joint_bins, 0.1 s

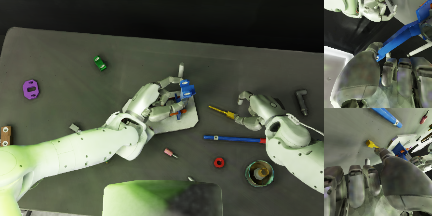R joints 69 -63 -11 94 -78 -16 -14, 466 -238 50, 17 41 -90, -93 37 0, 31, tips -51 -71 199, -49 -110 198, -29 -73 101, -9 -77 96, 10 -85 87. L joints 76 -31 -23 85 -32 -46 22, 480 -61 168, 18 -95 -25, 98 19 0, 25, tips -44 80 195, -44 113 194, -23 80 98, -2 81 92, 15 86 84. Camera 175 2 1053, 28 0 -96, 0 -100 0

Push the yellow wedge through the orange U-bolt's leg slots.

126 130 127 129 128 124 123 82 128 128 128 128 128 128 128 128 128 128 128 128 128 128 128 128 128 128 128 128 128 128 0 128 128 128 128 128 128 128 128 128 128 128 128 128 128 128
